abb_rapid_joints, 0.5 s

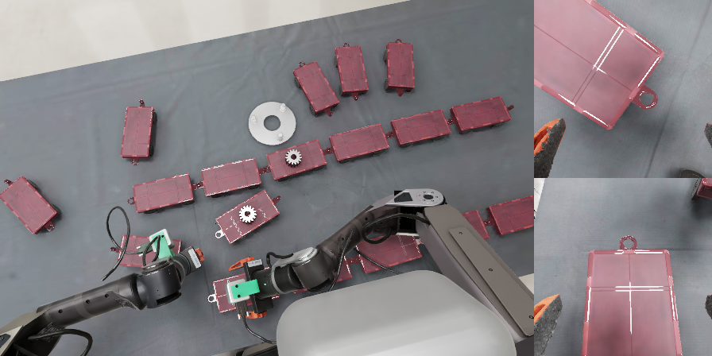R joints 2 170 -53 -55 -66 24, 213 147 77, 1 70 -71, 100 -2 0, 98. L joints -15 123 -37 41 89 -100, 308 273 71, 23 4 -97, 22 -98 1, 98. Camera 214 82 923, 28 -8 -96, -26 -97 0
T_ROB_R: MoveAbsJ [2.3,170.1,-53.1,-54.5,-65.5,23.6], vmax, fine, tool0;
T_ROB_R: g_MoveTo 98.0;
T_ROB_L: MoveAbsJ [-15.5,123.3,-37.0,40.8,89.4,-99.9], vmax, fine, tool0;
T_ROB_L: g_MoveTo 97.6;

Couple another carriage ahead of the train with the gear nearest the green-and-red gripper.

T_ROB_R: MoveAbsJ [1.9,170.2,-53.3,-54.5,-65.4,23.3], vmax, fine, tool0;
T_ROB_R: g_MoveTo 98.6;
T_ROB_L: MoveAbsJ [-22.4,120.2,-56.1,23.8,84.7,-124.7], vmax, fine, tool0;
T_ROB_L: g_MoveTo 98.3;
